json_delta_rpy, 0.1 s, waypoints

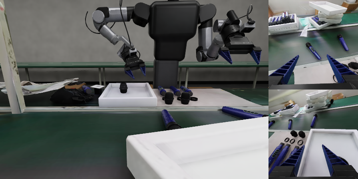R 265 -225 128, 81 34 -48, 28 -94 -21, 65. L 438 228 219, 79 -10 -60, -12 -99 1, 103. Camera 1073 -229 262, -97 -3 -26, -3 100 0

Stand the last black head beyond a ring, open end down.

{"right": {"position": {"x": -19.8, "y": -28.5, "z": -0.9}, "rotation": {"roll": -2.2, "pitch": 2.9, "yaw": -4.0}}}
